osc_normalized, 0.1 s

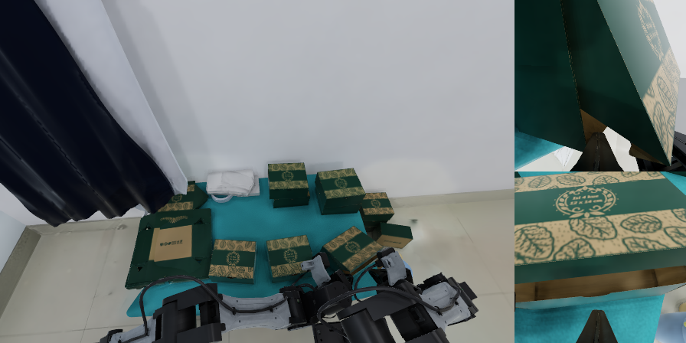R 146 -394 76, 67 28 -69, 37 -93 -2, 0. L 139 -323 69, 46 -76 -46, 13 -45 88, 0. Camera -46 -63 833, 62 -2 -78, -7 -100 -3

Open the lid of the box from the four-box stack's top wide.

[0.000, -0.003, -0.003, 0.000, 0.000, 0.000, 1.00, 0.000, 0.000, 0.000, -0.001, -0.003, 0.002, 1.00]
